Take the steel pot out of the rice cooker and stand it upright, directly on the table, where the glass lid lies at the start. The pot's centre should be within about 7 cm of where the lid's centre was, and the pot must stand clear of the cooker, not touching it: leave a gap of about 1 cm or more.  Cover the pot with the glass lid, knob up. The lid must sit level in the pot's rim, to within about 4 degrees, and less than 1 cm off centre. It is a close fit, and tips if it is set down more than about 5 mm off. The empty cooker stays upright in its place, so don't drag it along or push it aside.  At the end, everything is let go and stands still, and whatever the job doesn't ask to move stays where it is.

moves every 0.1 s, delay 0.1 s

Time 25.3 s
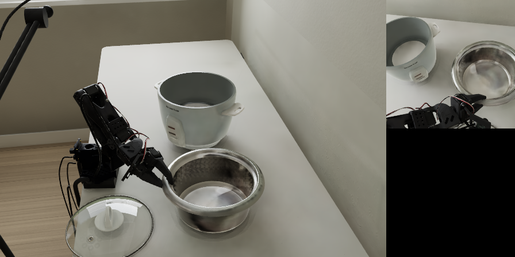C534 R491645407572536440442578477010

R500501500500500500540
R500500500500500500540
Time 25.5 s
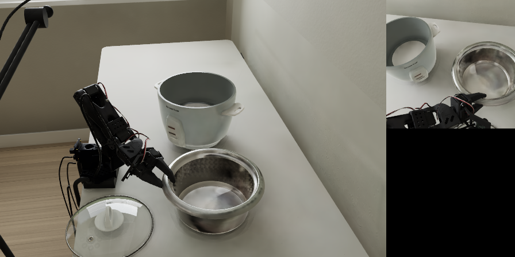C534 R491645407572536440442578477036

R500500500500500500525
R500500500500500500512
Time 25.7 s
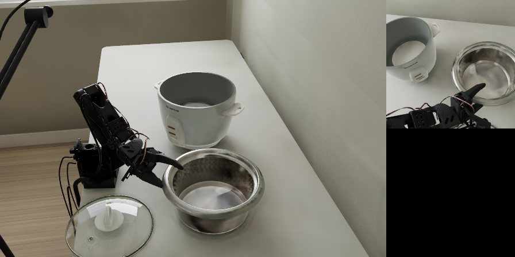C534 R491645407572536440442578477056

R500499500500500500505
hold
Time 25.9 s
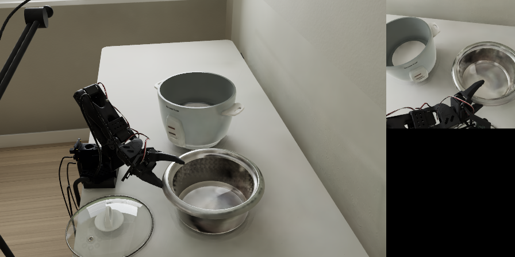C534 R491645407572536440442578477060

hold
hold
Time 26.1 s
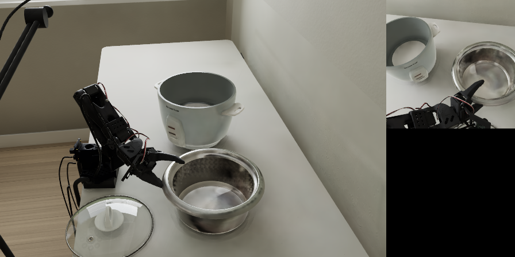C534 R491645407572536440442578477060

R494504500500502501500
R488508500501504501500
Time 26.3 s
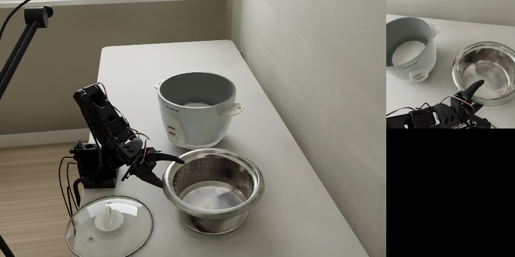C534 R490645407572536440442578477060

R486507503504503507500
R490503504505501509500
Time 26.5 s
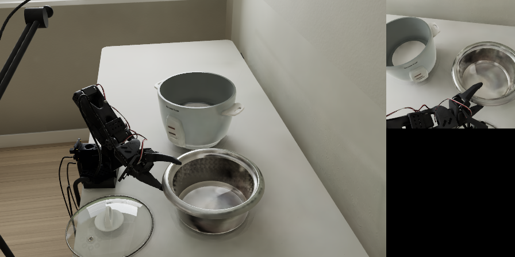C534 R487647408569541440438576481060

R489498506506501511500
R484498507507501516500
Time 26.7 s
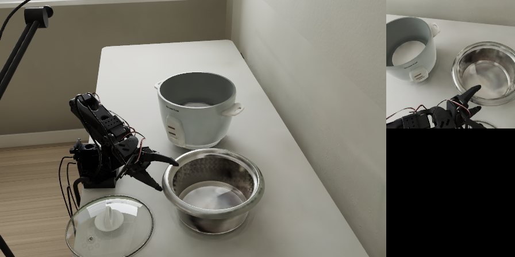C534 R485648410564551443431571486060

R483493505505501516500
R483493497503502517492
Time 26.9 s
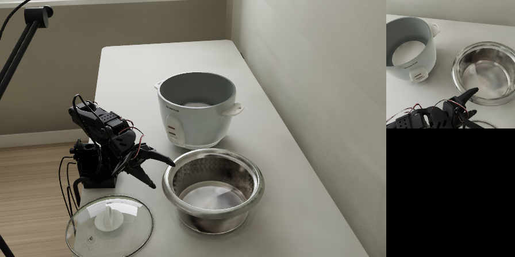C534 R481648411557561445423563489060

R483492489500503517492
R481494484500503519494
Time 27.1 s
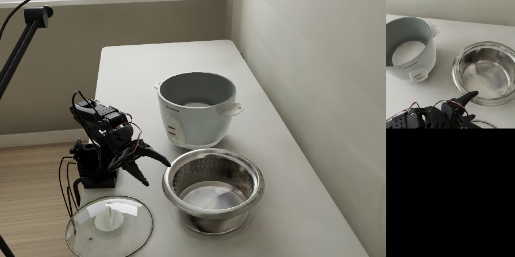C534 R477646408546569443414550491054

R480493480499503519500
R478498481500501519481
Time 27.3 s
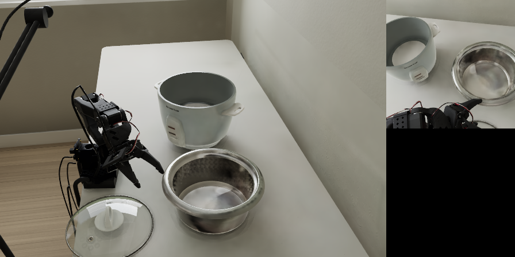C534 R474645404537573442409540492053

R476502483501500518481
R475508488503499517487
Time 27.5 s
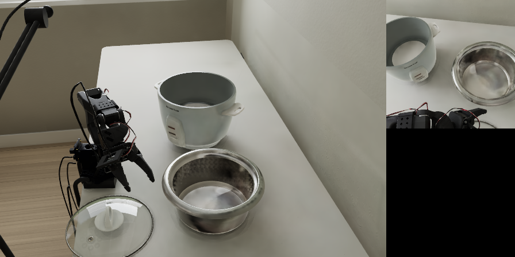C534 R469645401527577442404527491037

R478511492503498515500
R483510495503498511500
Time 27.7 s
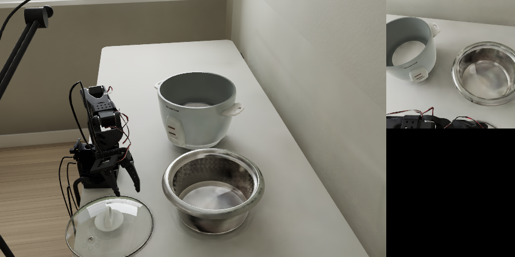C534 R464648399519581445402516490035

R486508496502498509500
R488507497502498507500
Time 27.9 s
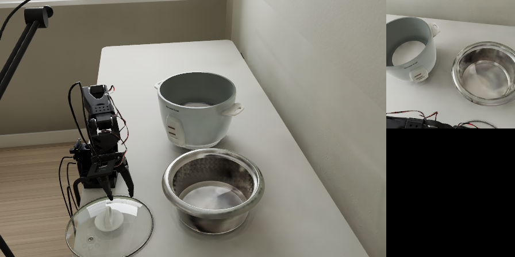C534 R461649399515583447401510489035

R490506498502499505500
R493504498502499504500
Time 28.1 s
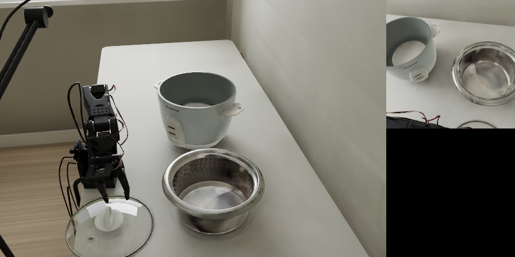C534 R459650398512584448401507488035

R493504498502499504500
R493504498501499504500
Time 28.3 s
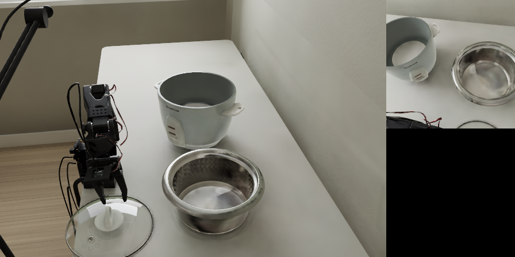C534 R458652398510586450401504487035

R493504498501499503500
R494505498501499503500
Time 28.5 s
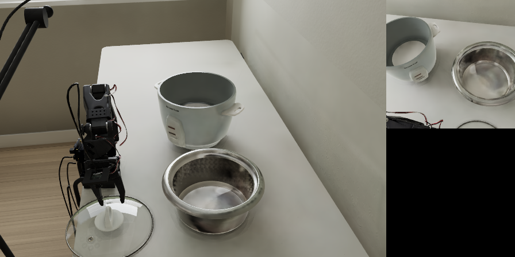C534 R456652397508586450401501486035

R496502499
R498501500
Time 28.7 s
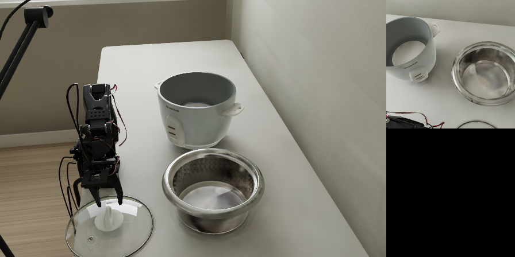C534 R456652397508586450401501486035

hold
hold
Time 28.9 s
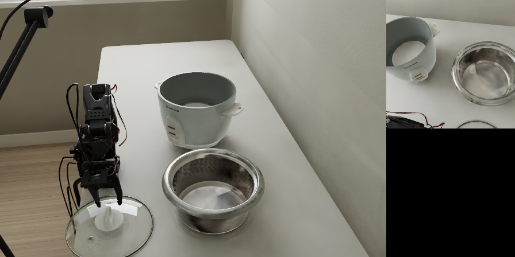C534 R456652397508586450401500486035

R500508501
R501515501501498501500
R501516502
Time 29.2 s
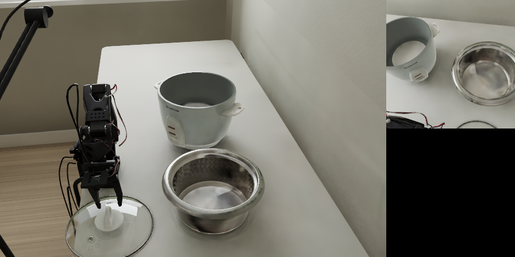C534 R456655397508586450401500485035

R502512502
R502509501501499500500
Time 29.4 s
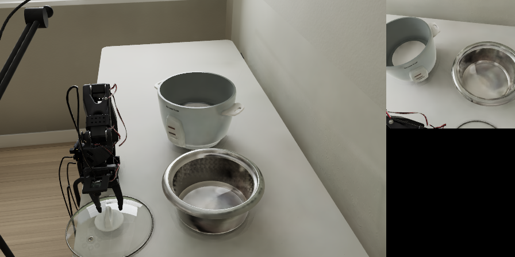C534 R455657397508586450401500485035

R503508501
R502505501501498500465
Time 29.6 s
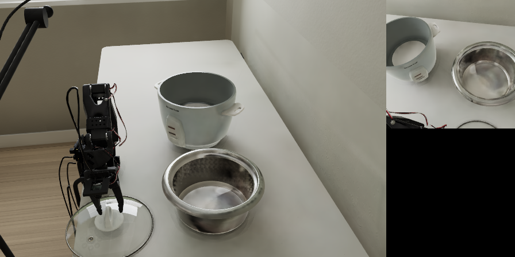C534 R456659397508586450401500484035

R501502501501498501465
R501501501501499500477
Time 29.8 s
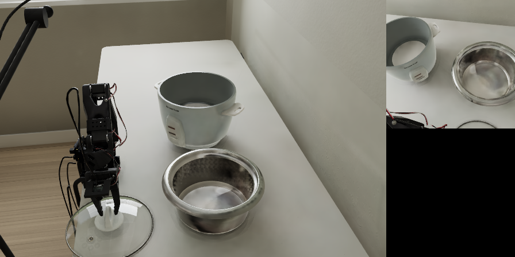C534 R456659397509587451402500483007

R500501500500500500493
R500501501501500500493
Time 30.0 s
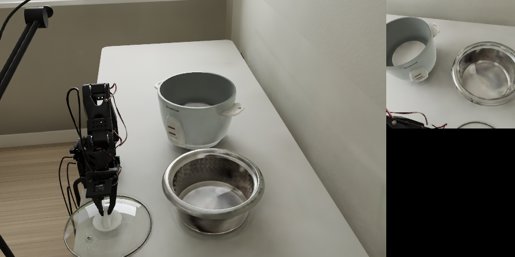C534 R456659397509587451402500483007

R500501501501500500493
R500479500
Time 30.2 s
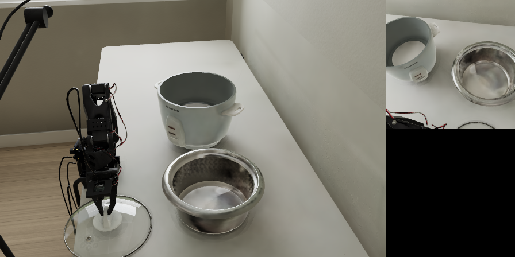C534 R456659397509587451402500483007

R501457500
R501442494495500499493
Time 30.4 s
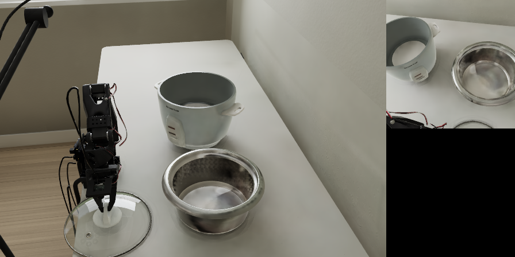C534 R456655401506592462402499482007

R502434489490500498493
R506440491492498499493
